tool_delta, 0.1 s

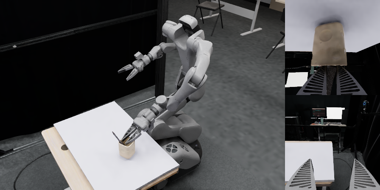R -147 1065 1822, -79 35 -50, -53 -1 85, 119. L -102 1165 1213, -69 40 -60, 65 -1 -76, 27. Base. Camera 1309, 0 56 83, 100 0 0

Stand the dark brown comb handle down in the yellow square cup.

R500500500 L498499500500500500506 B500500500
